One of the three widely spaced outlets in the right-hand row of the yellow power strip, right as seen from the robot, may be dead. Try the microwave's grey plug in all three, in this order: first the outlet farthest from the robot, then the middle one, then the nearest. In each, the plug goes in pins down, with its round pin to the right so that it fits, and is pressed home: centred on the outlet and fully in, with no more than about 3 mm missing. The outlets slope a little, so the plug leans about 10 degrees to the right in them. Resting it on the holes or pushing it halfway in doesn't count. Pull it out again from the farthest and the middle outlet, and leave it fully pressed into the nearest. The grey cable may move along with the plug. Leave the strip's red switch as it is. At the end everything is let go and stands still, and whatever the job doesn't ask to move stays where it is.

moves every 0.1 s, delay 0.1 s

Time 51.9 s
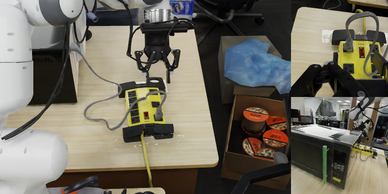C547 R512734479503576436401493487060e445628438

R502494499496498500500
R502494499496498500500
R502494499496498500500
R502494499496498500500
R502494499496498500500
R502495501497498500500
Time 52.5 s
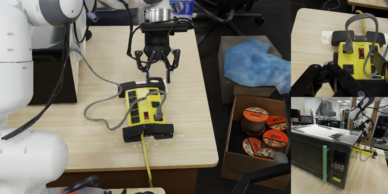C547 R512733478503575434401493487060e445628438

R502497502
R502499502
R502501501
R502501501
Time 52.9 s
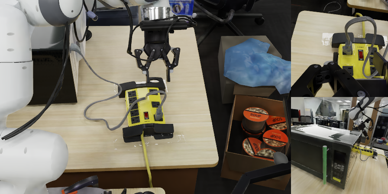C547 R512732478504575434401493487060e444628438

R502502501
R502502501
R502502501
R502502501
R502502501
R502501502
R502501502
R502501501
hold
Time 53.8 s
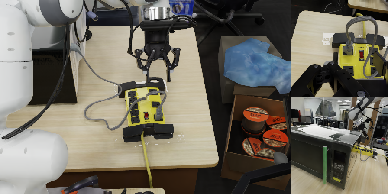C547 R513733479504574433401493486060e445629438

hold
hold
hold
hold
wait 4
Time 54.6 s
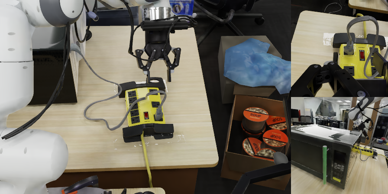C547 R513733479504574433401493486060e445629439

hold
hold
hold
hold
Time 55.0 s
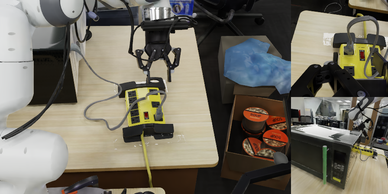C547 R513733479504574433401493486060e445629439

hold
hold
hold
hold
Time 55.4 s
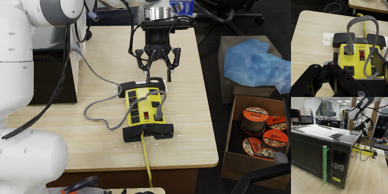C547 R513733479504574433401493486060e445629439

done
